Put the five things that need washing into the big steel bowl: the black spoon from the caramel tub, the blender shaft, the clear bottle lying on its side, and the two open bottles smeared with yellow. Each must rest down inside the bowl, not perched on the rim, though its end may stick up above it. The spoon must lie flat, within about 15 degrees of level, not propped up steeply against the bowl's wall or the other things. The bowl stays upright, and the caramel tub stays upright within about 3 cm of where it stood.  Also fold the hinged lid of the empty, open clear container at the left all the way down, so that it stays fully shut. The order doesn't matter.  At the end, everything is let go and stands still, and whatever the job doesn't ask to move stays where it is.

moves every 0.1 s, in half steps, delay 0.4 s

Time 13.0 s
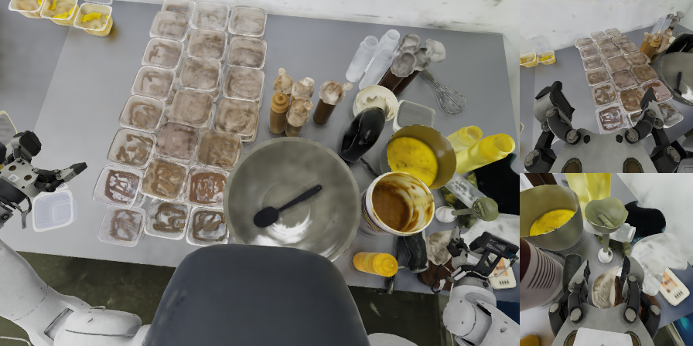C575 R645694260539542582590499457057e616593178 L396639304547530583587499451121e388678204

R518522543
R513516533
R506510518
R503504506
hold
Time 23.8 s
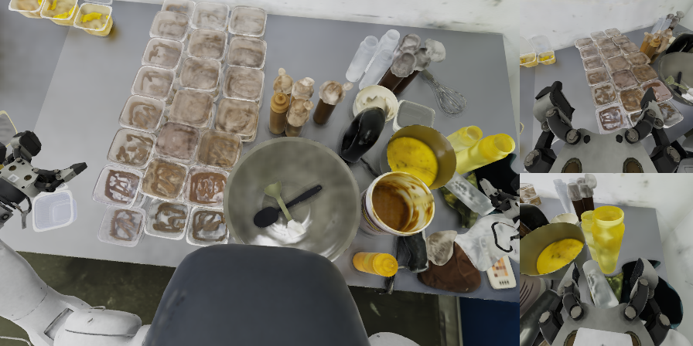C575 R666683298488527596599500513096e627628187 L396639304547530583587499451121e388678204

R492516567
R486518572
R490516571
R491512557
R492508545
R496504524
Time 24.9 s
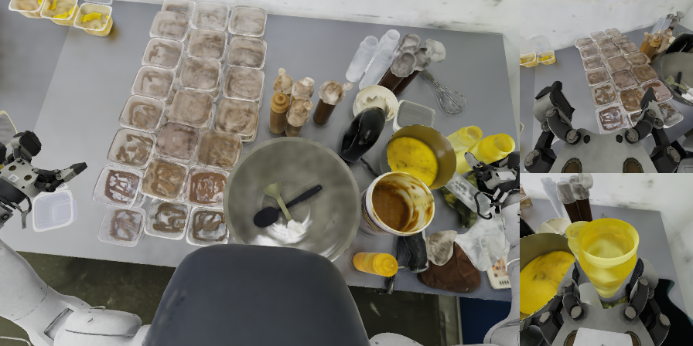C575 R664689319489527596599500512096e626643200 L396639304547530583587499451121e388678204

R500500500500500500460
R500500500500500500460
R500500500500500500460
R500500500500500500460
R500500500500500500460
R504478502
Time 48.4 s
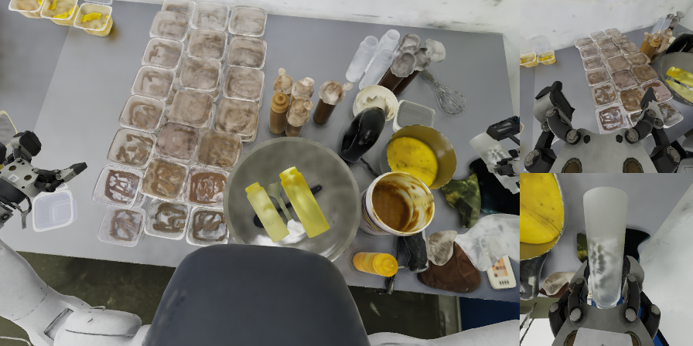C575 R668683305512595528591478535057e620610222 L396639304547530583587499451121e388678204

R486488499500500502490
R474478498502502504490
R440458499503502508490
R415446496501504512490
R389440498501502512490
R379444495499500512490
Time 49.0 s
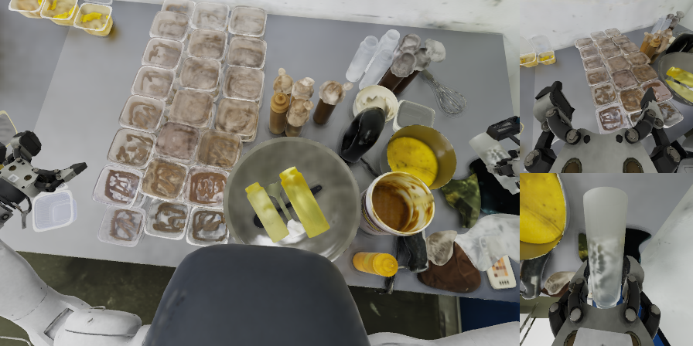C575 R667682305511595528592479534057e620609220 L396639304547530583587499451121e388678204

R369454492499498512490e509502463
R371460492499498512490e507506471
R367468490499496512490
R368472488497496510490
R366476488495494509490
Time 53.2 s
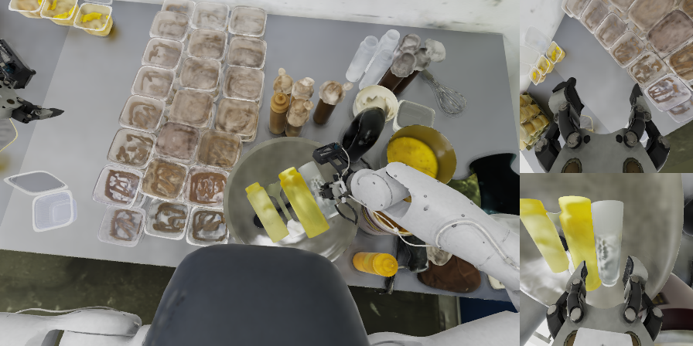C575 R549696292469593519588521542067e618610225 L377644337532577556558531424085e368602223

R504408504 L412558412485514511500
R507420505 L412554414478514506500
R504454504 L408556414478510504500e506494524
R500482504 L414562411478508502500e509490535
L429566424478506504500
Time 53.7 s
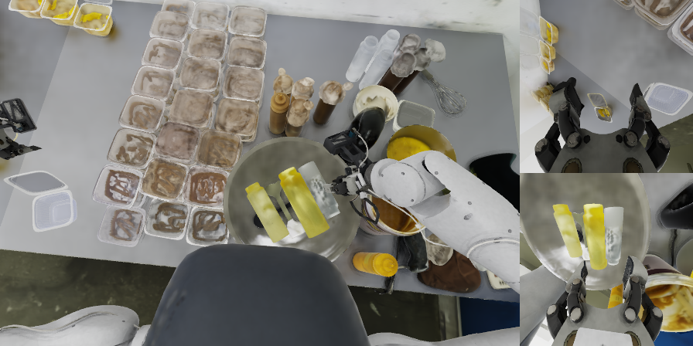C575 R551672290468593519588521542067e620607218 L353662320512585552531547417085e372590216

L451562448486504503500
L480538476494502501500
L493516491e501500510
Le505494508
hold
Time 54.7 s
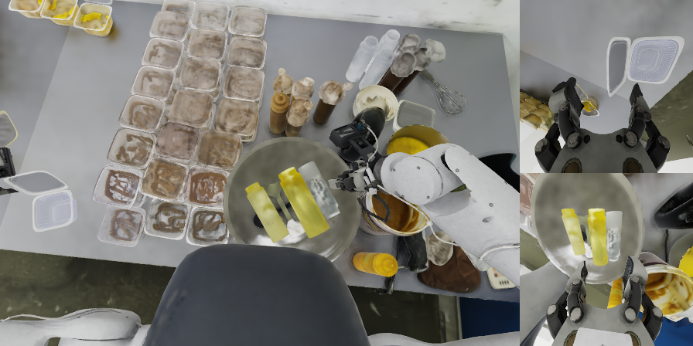C575 R551665291468593520588521542067e620605217 L333680299514593534521531407085e372592221

L517562509500500498460
L519564508500502498468
L514536499508502499480e500498500
L511512487514502503491e509472485
L501498470523498508500
L507496465533498507500
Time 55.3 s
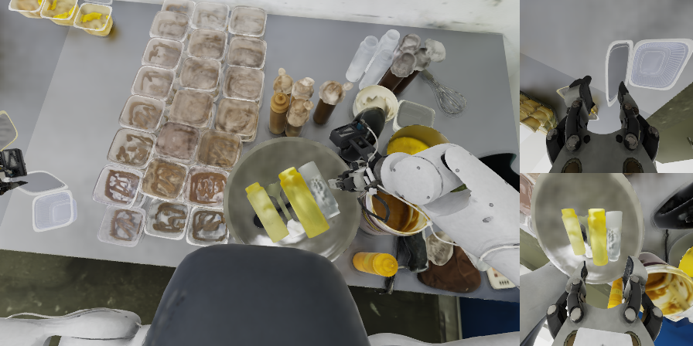C575 R551665291468593520588521542067e620605217 L334687301513593535521532407036e370595221

L510498457533498505500
L510500457533498505500
L508504459535498507500
L508508459533498507500
L507508471518498502500
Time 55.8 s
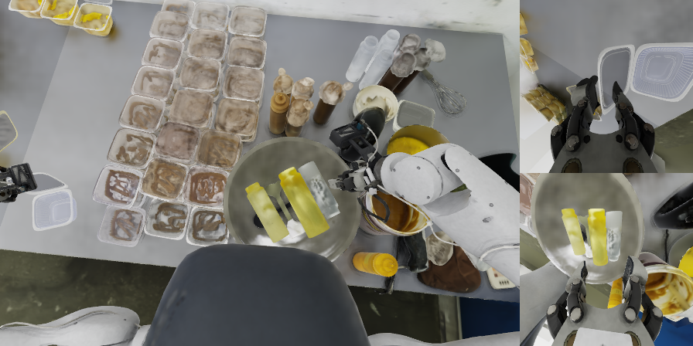C575 R551665291468593520588521542067e620605217 L336689298509583554518552417022e372590215

L505506486
hold
hold
hold
hold
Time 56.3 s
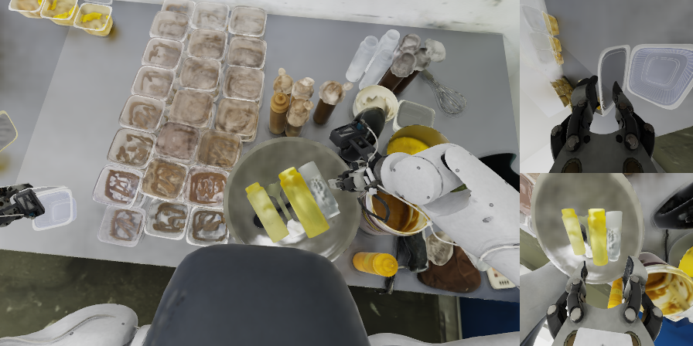C575 R551665291468593520588521542067e620605217 L338689291505568573515572432022e373587207

hold
L501510490496500500540
L502520482494502499540
L505534465490502497532
L508546455486502497512
L513548443482500496500
L516544438480500496500
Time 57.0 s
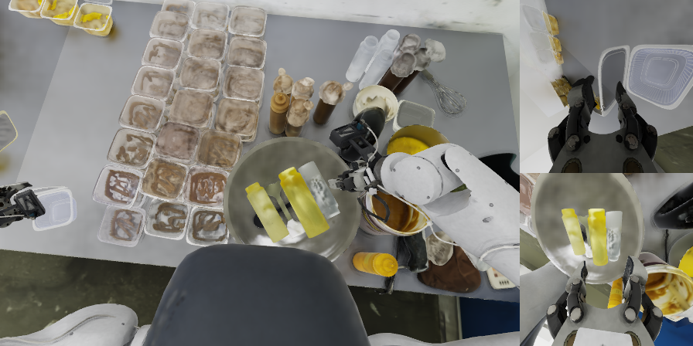C575 R551665291468593520588521542067e620605217 L338690290505568573515572432044e373587207

L514544438478500496500
L511546443476500496500
L510552451473500494500
L510556461471500493500
L506550477478502496500
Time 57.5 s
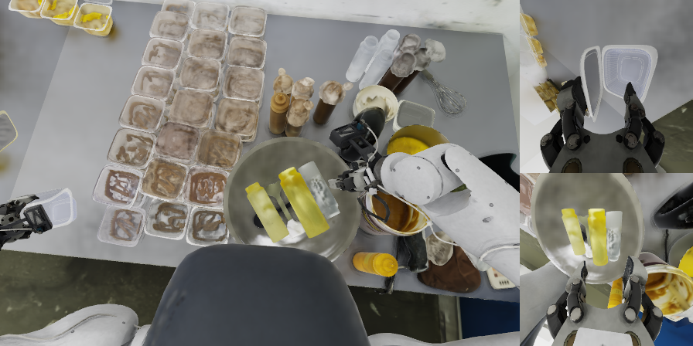C575 R551665291468593520588521542067e620605217 L341699278508577563517562423065e373587208

L503546486486502497500
L501538492492500499500
L500530496
L500516498
L501512494
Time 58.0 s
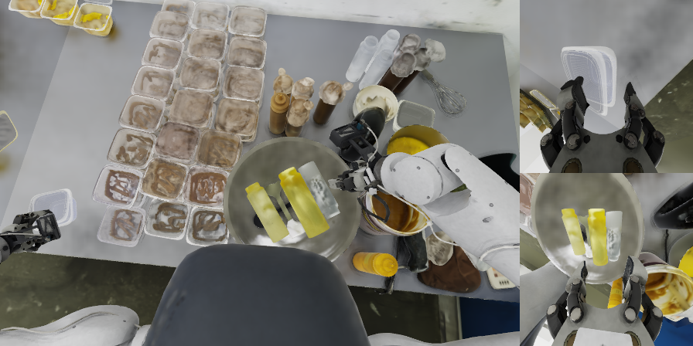C575 R551665291468593520588521542067e620605217 L343711269511588546519544412065e372590212

L503512492
L503512492
L503512492
L503512492
L503512492
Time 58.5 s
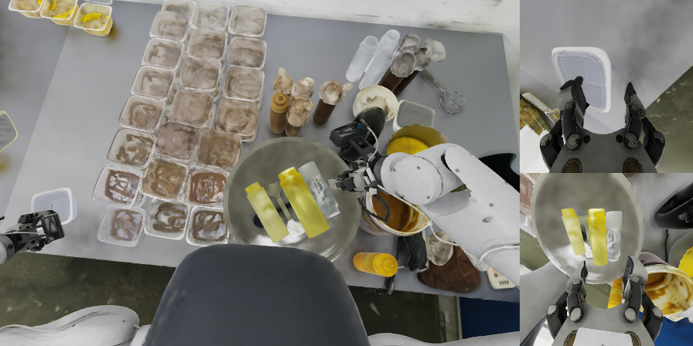C575 R551665291468593520588521542067e620605217 L342714269511588545519543412066e371591213

L503512492
L503470490
L503428488
L495398484
L492396483
L492412481
L494424482
L497460488
L498488496
hold
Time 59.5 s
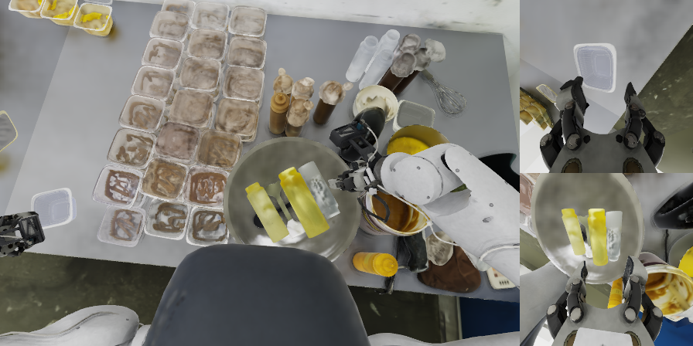C575 R551665291468593520588521542067e620605217 L342696265512589544519541411066e378580210

hold
hold
hold
hold
hold
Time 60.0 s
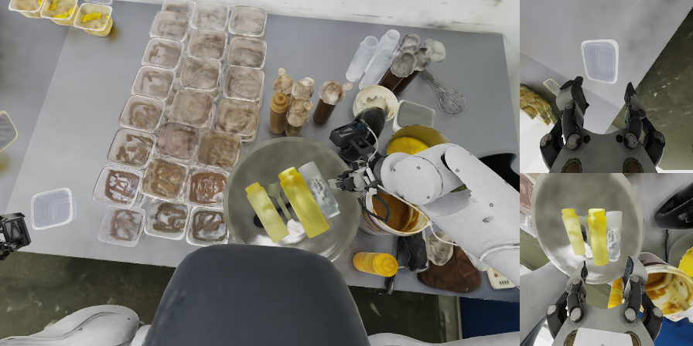C575 R551665291468593520588521542067e620605217 L341688264511589544519542411066e382575208

hold
hold
hold
hold
hold
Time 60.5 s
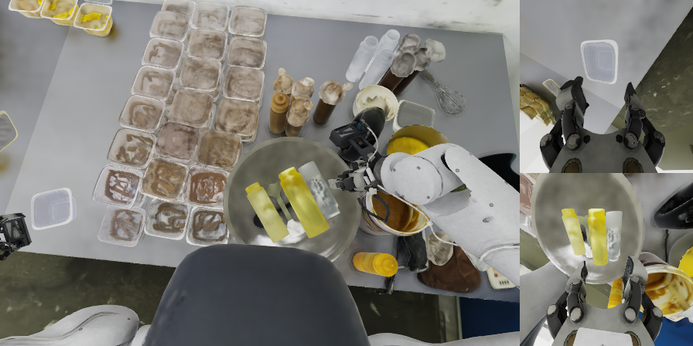C575 R551665291468593520588521542067e620605217 L341688263511589544519541411066e382575208

hold
hold
hold
hold
hold
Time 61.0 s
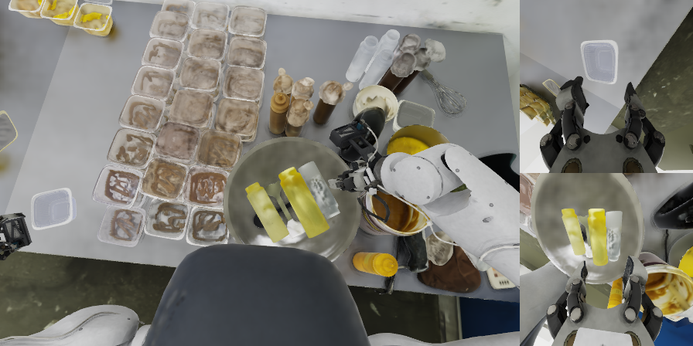C575 R551665291468593520588521542067e620605217 L342688263512589544519541411066e382575208

done
